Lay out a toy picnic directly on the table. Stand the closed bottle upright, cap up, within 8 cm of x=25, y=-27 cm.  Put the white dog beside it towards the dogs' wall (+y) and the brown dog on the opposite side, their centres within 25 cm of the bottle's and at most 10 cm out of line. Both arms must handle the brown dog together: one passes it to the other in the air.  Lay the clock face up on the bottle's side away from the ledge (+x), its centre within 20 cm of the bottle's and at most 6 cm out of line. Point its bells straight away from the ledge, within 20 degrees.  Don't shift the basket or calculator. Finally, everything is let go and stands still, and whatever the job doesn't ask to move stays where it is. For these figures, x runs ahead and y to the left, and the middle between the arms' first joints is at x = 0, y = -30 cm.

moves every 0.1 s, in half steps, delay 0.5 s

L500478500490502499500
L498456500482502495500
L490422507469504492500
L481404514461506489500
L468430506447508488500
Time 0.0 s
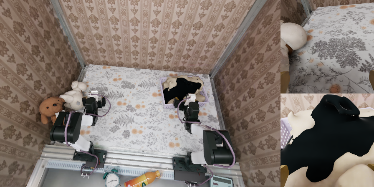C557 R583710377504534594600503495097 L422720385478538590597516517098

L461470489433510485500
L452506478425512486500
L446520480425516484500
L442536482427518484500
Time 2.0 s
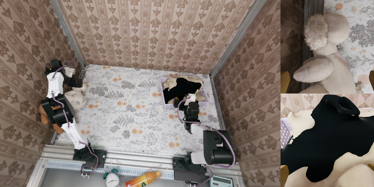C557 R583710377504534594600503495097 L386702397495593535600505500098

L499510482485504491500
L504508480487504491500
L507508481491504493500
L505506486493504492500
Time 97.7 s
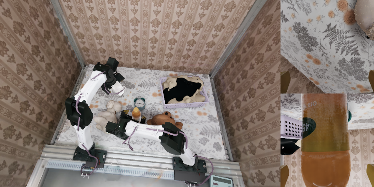C557 R498703343530548582406500534096 L464695390510596527432526431097

R497518466486504501500
R500522472486504501500
R498524474486502503500
R496524474486502503500
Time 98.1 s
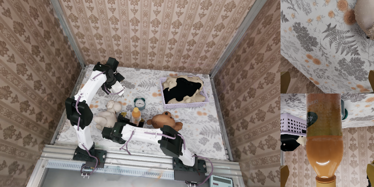C557 R496699337529548583406499534096 L464695390510596527432526431097

R496524474486502503500
R496524474486502503500
R494524474486502503500
R494524474486502503500
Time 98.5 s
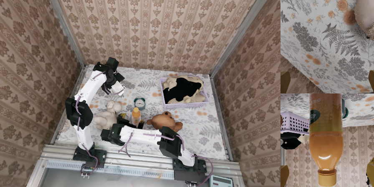C557 R496698335530547583406500534096 L464695390510596527432526431097

R494524474486502503500
R494524474486502503500
R494524474486502505500
R494524474486502505500
R494524474486502505500
R494524474486502505500
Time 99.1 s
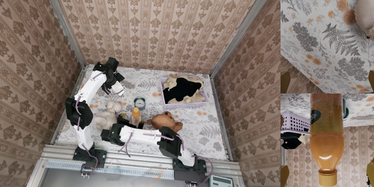C557 R496698335531547583406500535096 L464695390510596527432526431097

R494524474486500503500
R494524474486500503500
R494522476486502503500
R496524478486502503500
R496524480486502503500
R496522480486502503500
R496522480486502503500
R496522480486502503500
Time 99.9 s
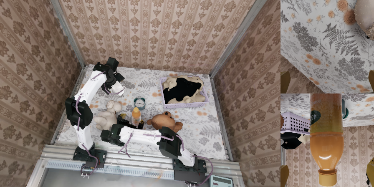C557 R495698335530547583406500534096 L464695390510596527432526431097

R496522480486502503500
R496522480486502503500
R496520480488502503500
R499516484490502503500
R499510490492502503500
R502506496
R502504498
hold
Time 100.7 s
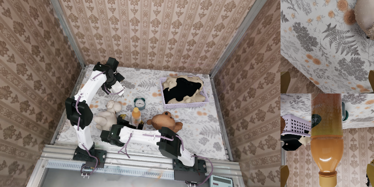C557 R495699334530549582406500535096 L464695390510596527432526431097

hold
hold
hold
hold
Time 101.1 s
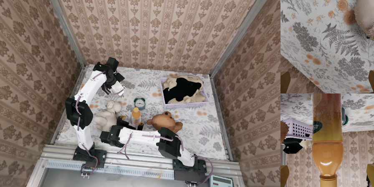C557 R495700332530552580406501535096 L464695390510596527432526431097

hold
hold
hold
hold
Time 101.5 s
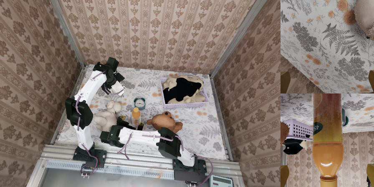C557 R495701332530552580406501535097 L464695390510596527432526431097

hold
hold
hold
hold
